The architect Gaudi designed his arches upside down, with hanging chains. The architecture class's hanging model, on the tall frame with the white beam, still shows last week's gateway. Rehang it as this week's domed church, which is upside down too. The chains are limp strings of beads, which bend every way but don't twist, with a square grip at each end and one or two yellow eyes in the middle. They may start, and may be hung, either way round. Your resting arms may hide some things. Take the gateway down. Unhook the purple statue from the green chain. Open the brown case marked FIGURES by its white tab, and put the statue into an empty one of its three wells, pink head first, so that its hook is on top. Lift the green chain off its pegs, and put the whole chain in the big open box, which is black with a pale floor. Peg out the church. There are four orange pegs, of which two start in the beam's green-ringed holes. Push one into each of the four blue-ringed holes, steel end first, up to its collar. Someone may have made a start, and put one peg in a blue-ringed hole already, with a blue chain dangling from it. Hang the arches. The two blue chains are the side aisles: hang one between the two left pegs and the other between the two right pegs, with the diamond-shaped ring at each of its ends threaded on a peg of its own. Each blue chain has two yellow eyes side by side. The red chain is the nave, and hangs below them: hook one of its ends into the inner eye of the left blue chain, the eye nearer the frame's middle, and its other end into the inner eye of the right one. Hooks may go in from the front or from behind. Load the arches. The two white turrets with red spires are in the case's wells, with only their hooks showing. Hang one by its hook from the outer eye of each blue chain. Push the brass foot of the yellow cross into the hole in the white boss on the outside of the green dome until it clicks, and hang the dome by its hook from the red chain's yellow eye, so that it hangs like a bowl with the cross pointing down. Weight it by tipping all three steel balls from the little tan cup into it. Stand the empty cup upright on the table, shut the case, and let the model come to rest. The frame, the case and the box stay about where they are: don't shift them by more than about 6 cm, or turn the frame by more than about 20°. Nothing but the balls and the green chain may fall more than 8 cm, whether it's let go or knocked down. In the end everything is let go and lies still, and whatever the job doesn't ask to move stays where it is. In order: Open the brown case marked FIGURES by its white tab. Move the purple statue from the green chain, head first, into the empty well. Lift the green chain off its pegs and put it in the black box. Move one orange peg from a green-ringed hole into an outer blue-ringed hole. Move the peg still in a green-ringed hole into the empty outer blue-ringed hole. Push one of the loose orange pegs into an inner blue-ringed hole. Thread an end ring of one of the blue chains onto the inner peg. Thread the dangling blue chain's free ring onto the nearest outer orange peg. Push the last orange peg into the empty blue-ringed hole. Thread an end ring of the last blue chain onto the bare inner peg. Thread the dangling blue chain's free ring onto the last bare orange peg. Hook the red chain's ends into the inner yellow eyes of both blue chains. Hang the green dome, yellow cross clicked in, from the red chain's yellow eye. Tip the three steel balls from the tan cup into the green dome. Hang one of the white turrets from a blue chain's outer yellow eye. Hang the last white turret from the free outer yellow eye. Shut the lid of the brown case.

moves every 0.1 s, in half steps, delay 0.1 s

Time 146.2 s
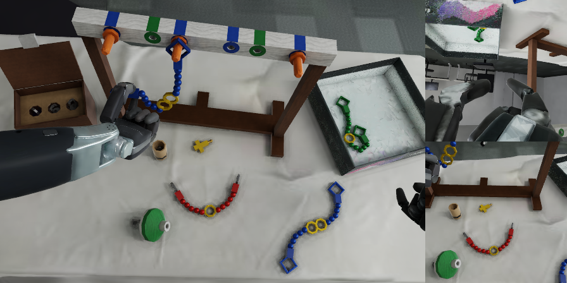C566 R601641292481556581404508473022e611577213 L474630334511517598501598483013e420583266

L493388480505502524493
L494404483504502521493
L495434493503502515493
L497454501504502509493e521460473
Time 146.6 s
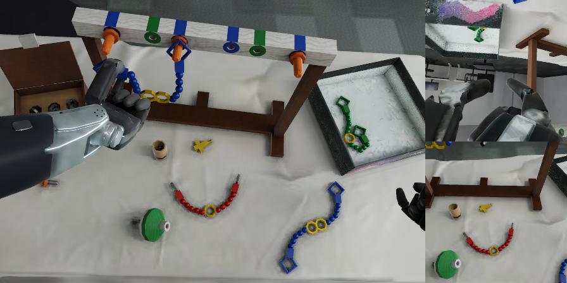C566 R601641292481556581404508473022e611577213 L473610330510518598484597484013e423567257

L497478510e525470485
L501490514
L498500511
L498502503
